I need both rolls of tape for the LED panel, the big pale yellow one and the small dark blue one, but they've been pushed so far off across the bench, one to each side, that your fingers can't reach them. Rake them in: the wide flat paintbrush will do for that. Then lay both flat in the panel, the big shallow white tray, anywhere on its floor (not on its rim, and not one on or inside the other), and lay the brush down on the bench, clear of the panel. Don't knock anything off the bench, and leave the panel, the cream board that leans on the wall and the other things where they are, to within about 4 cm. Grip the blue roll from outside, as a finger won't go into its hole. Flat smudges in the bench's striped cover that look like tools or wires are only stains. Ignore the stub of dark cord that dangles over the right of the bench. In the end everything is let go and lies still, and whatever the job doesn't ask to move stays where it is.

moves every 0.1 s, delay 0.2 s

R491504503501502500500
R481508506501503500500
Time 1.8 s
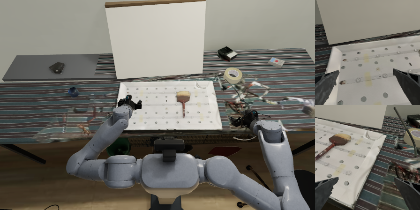C557 R612737383471559575593497538078e623701257 L460735408508556582599503488079e403729305

R463514509502504501492
R454518512504506502492
R442520514504506502489
R440521515504507502492
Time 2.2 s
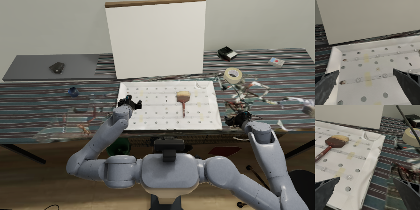C557 R604742386478557579595496530073e623703258 L460735408508556582599503488079e403729305

R436521515504506502490
R436523515503506502493
R434523515503504502490
R434524514503504501493
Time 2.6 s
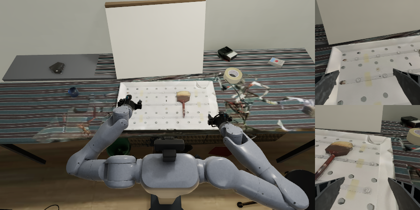C557 R583750393489550586599497514060e627702273 L460735408508556582599503488079e403729305

R435525514502503499490
R434528513502502498493e453481639
R438526511502502499492e446505607
R444525506500500500495
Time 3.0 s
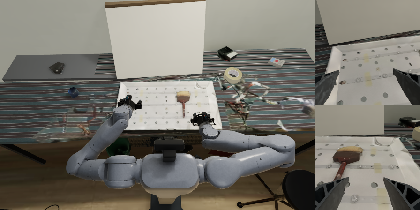C557 R565756398498545589600500502049e629690312 L460735408508556582599503488079e403729305

R463517504500501500500
R475511503
R487506501
R496503500
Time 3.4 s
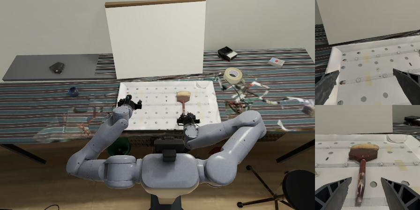C557 R545765402503542591600500497041e609694344 L460735408508556582599503488079e403729305

hold
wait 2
R500504505500501500495
R501508509500501500495
R500510510
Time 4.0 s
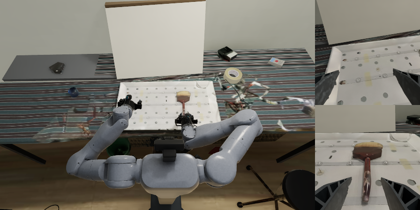C557 R543766403503542590600500497040e606695346 L460735408508556582599503488079e403729305

R501511510
R501510509
R501508507
R500507506
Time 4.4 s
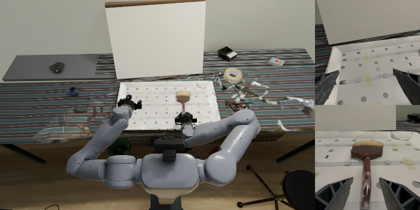C557 R543769406503542591600500496036e605697347 L460735408508556582599503488079e403729305

R500507506
R500507506
R501507506
R500506505
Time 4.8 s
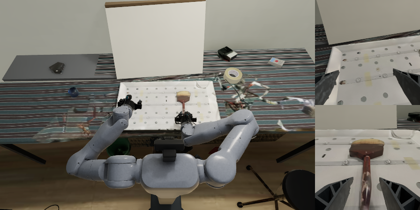C557 R543773409504542591600500496036e604698348 L460735408508556582599503488079e403729305

R500506504
R500505504
R501505503
R500504503
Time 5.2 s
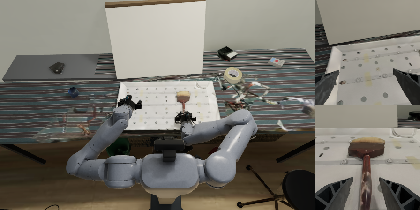C557 R544775411504542591600500496036e603700348 L460735408508556582599503488079e403729305

R500503502
R500503502
R500504501
R499505501
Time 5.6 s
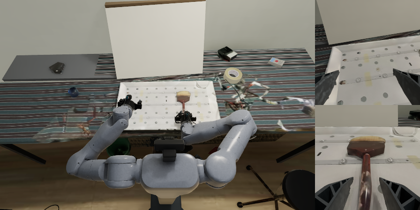C557 R544776412504542591600499496036e602700348 L460735408508556582599503488079e403729305

R499505501
R500505502
R500505502
R500505501
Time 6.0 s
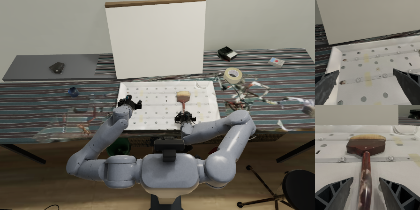C557 R544778413504542590600500496036e602701349 L460735408508556582599503488079e403729305

R499505501
R499504501
R500502500500500500464
R500501500500500500464
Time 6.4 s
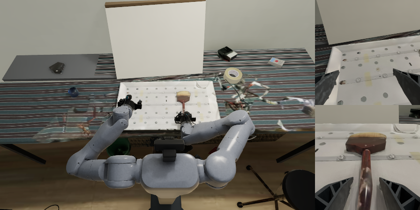C557 R544780414504542590600499496036e601702349 L460735408508556582599503488079e403729305

R500500500500500500479
R500500500500500500484
R500500500500500500484
R500500500500500500484
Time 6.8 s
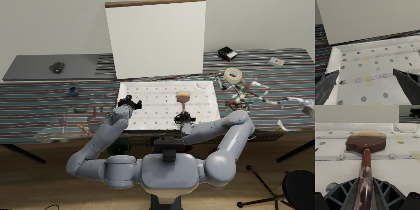C557 R544780414504542591600500496017e601702349 L460735408508556582599503488079e403729305

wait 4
R503488501500500497490
R505476503499499495490
R517459511498498489490
R529449517497497484490
R544451526497497481490
R555460530496497479490
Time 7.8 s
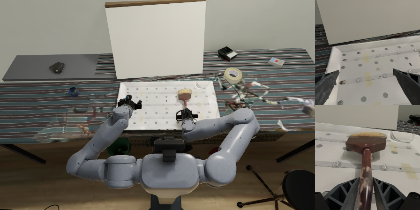C557 R547773414506545589599489499017e604696348 L460735408508556582599503488079e403729305

R562465533496498478490
R562465534495497478490
R562466533494497478490e512483479
R562466533495497478490e509486484
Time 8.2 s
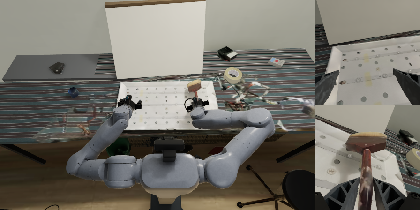C557 R568758427516550585589455510017e612680338 L460735408508556582599503488079e403729305

R562471532494497479490
R563472532492496479490
R562472533491496478490
R562472534491496478490
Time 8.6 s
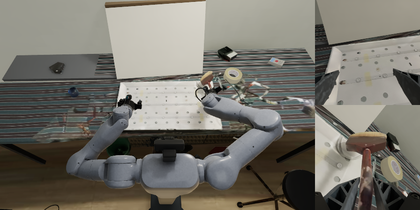C557 R592748440526552581569431522017e614673334 L460735408508556582599503488079e403729305

R561475534491495478490
R562476533490495478490e478492520
R560479533489494478490
R559482532488494479490
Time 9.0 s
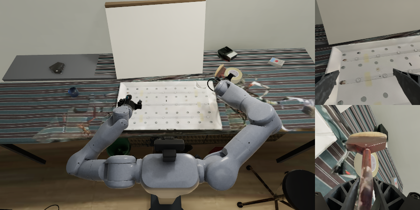C557 R614740452535554577545419536017e609667337 L460735408508556582599503488079e403729305

R551486528489495481490
R544487525491496483490
R530493517493497488490
R520495512496499492490
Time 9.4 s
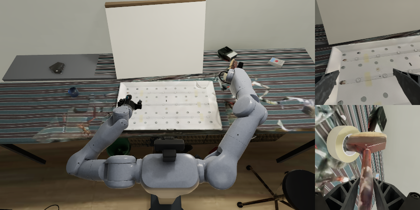C557 R639733467544555571514418555017e598671348 L460735408508556582599503488079e403729305

R509499506498499496490
R503500502
hold
hold
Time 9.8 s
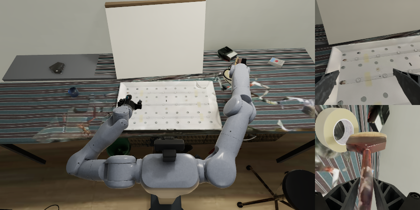C557 R646731471548554569505420559017e593680354 L460735408508556582599503488079e403729305

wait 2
R499508499499500500490
R499517498498500500490
R498525498
R498527499498500501490
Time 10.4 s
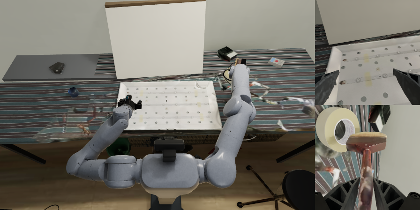C557 R646732471548554569505420560017e593680354 L460735408508556582599503488079e403729305

R499523499
R500518499
R499505492494500501490
R497497483487501502490
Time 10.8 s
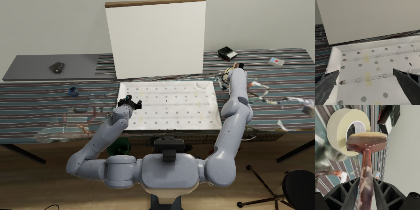C557 R646742470548556567505422562017e592685355 L460735408508556582599503488079e403729305

R497492476484501502490
R496491473482500502490
R496494467486500502490
R495498465491500501490
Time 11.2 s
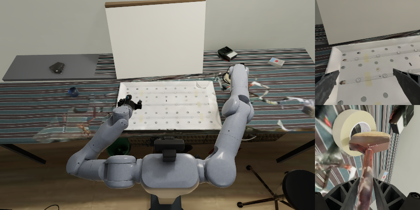C557 R645740463547568556506434575018e592680354 L460735408508556582599503488079e403729305

R495501460495500502490
R496503458497501502490
R496504457
R495504458
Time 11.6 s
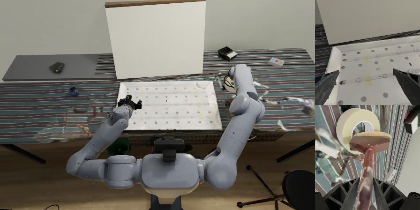C557 R644738450547573549506442581018e596666347 L460735408508556582599503488079e403729305

R495505458e521480465
R495505457e521484464
R493507457
R493506457
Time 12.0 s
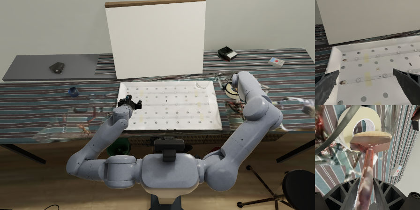C557 R643737435548573549506442581018e603655335 L460735408508556582599503488079e403729305

R493506458
R494506458
R494506465
R495506472
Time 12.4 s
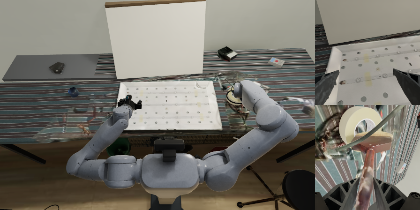C557 R642737419548573549506442581018e608650322 L460735408508556582599503488079e403729305

R497496486
R498486496
R499474503
R501465506
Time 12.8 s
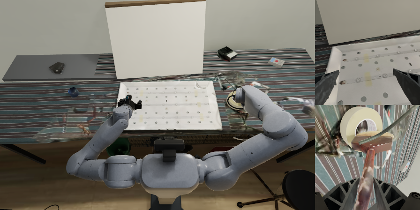C557 R641736411547575548507443582018e610647314 L460735408508556582599503488079e403729305

R501469507
R501477506e498496495
R500489503e501500496
R500495502
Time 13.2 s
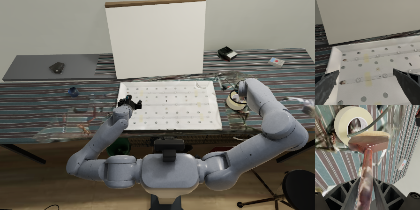C557 R641726413547575547507444582017e607643313 L460735408508556582599503488079e403729305

hold
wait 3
R488502501503501502490
R477504502505502504490
R456509503508504509490
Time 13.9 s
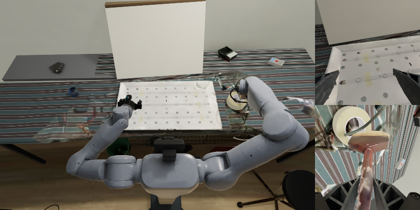C557 R640724413547574548508443582017e608644312 L460735408508556582599503488079e403729305

R443510505511506512490
R434514505512506513490
R432515505513506514490
R430519503512505515490
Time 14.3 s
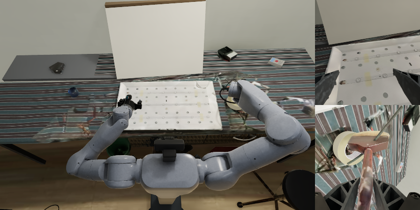C557 R623726415542573555522434571017e611647311 L460735408508556582599503488079e403729305

R431520503511506516490
R432523502510506517490e508530525
R433525502510505517490e497517529
R433525502510505516490
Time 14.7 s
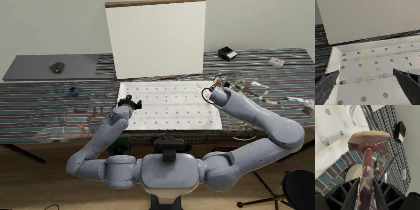C557 R599729417534569564542428556017e619659315 L460735408508556582599503488079e403729305

R432525502510505516490
R433526502509505516490
R433527501508504516490
R433528501508503516490
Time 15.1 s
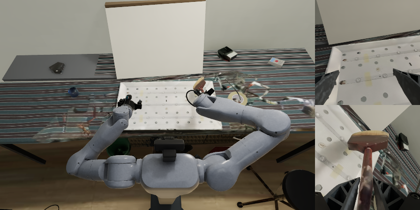C557 R569737419522564574568436535017e613665330 L460735408508556582599503488079e403729305

R433529500507503516490
R434531501506503517490
R434532501506503518490
R435532501506503518490
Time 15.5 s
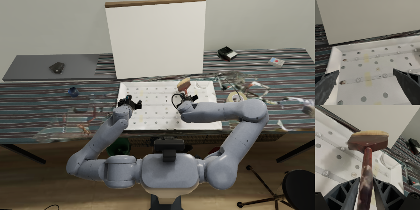C557 R546745420514559580583450522017e602669344 L460735408508556582599503488079e403729305

R434533501506503518490
R435534500505502518490
R435535499505502518490
R442535499504502516490
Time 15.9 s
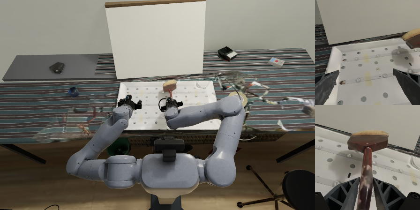C557 R521755422504552586596473512017e586683357 L460735408508556582599503488079e403729305

R448536498503501514490
R468535497502500508490
R484535496500500503490
R495530497
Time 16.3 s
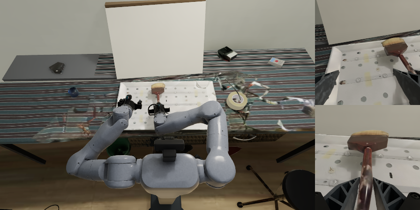C557 R497769423494544589600498507017e569700362 L460735408508556582599503488079e403729305

R497523497
R498513497499499500519
R498505498499499500519
R499501499500500500514
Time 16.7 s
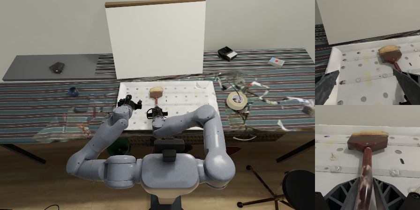C557 R495779422494544589600500507019e564708361 L460735408508556582599503488079e403729305

hold
R499501498
R499502498
R499502498
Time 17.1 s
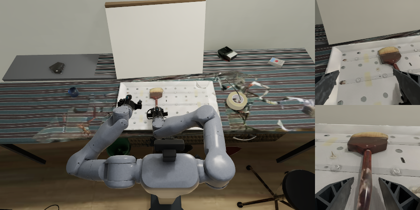C557 R495780422494544589600500507034e564708361 L460735408508556582599503488079e403729305

hold
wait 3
R502488500
R503476500
R523465505499502501500
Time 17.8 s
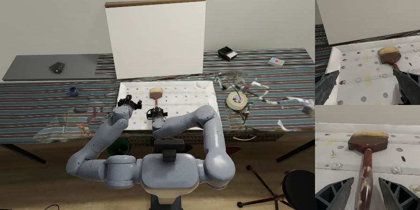C557 R494780421494545589600500507034e565707361 L460735408508556582599503488079e403729305

R541461507497503501500
R560469510495507502508
R568479510493510503508
R573486509491511503509
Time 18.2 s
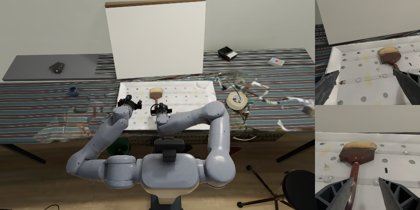C557 R502769422495547588600500506034e573700361 L460735408508556582599503488079e403729305

R572485510492511503506
R573485510492511503507
R572487509492511503505
R573489509492511503506
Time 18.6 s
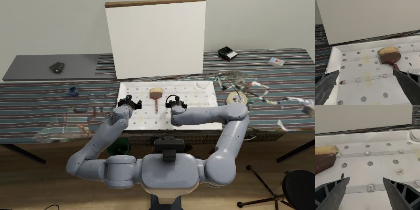C557 R532763426505560580600504491048e596692353 L460735408508556582599503488079e403729305

R573491509492511503500
R575493510492512503500
R574495509492512504500
R573498509492511503500
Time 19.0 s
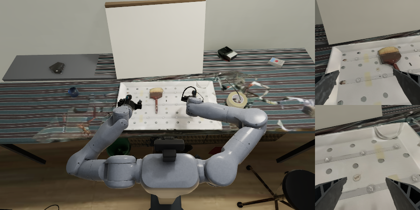C557 R560761429513571569597504477054e611688342 L460735408508556582599503488079e403729305

R573500509492511503500
R573503508492512503500e510505487
R573505507492512503500e506506493
R570509506492511503500
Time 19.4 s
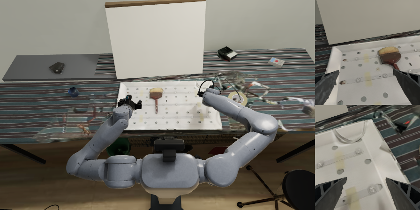C557 R588761434519580557593504463055e617687334 L460735408508556582599503488079e403729305

R570509506492511503500
R559508505492509502500
R549506505494508501500
R532504505496505501500
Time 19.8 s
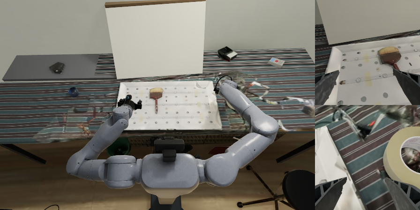C557 R613764436523586545587503451055e618689334 L460735408508556582599503488079e403729305

R523503503497504501500
R510502502
R503501501
hold
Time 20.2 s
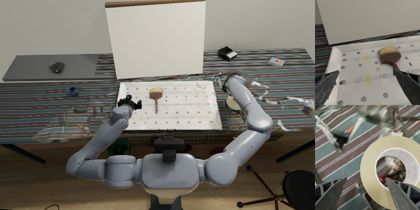C557 R628766438525590537583500444055e614690338 L460735408508556582599503488079e403729305

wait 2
R501505502
R503510504
R505513504500500499500
R504512504
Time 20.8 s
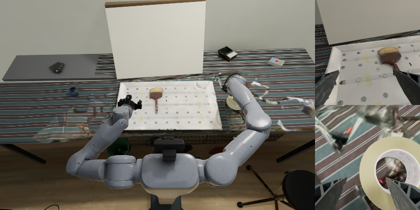C557 R629768439525590536582500443055e613691339 L460735408508556582599503488079e403729305

R504511504
R504509504501500499500
R503508503
R503508502
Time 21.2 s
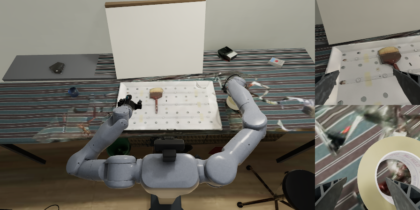C557 R630772441525589537582500443055e611693342 L460735408508556582599503488079e403729305

R503507503
R503506502
R501505502
R502504502
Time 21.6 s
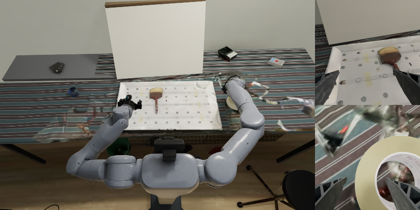C557 R631775442526589537582500443055e610695343 L460735408508556582599503488079e403729305

R502504502501500499500
R502505501
R501505501
R502505501
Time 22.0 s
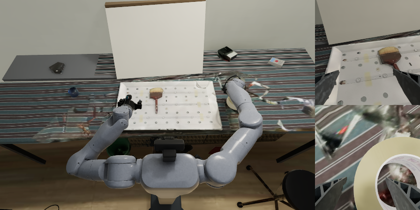C557 R632776443526589538582500443055e609696344 L460735408508556582599503488079e403729305

R502504502
R502505502
R501504502
R501504501
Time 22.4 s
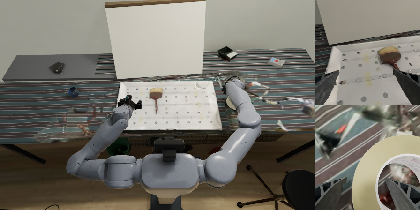C557 R633779444526589538582500443055e608697345 L460735408508556582599503488079e403729305

R502504502
R502504502
R501503501500500499460
R500501500500500499460
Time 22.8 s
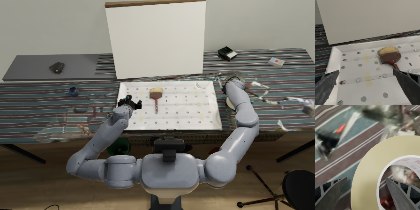C557 R633780445526589538582500443055e606698346 L460735408508556582599503488079e403729305

R500500500501500500460
R500500500501499500468
R500500500500499500468
R500500500500500500468
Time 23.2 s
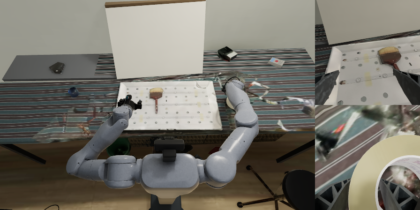C557 R633781445527588539582500443033e606698346 L460735408508556582599503488079e403729305

hold
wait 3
R497489499
R494478499
R483462499501499501490
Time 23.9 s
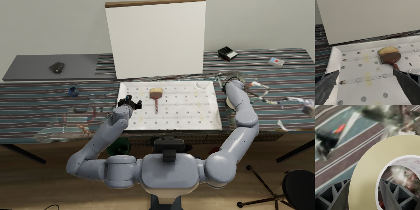C557 R633781445527588539582500443033e606698346 L460735408508556582599503488079e403729305

R473452498501497500490
R455465498502494500490
R442482495502492501490
R434494491501489501490
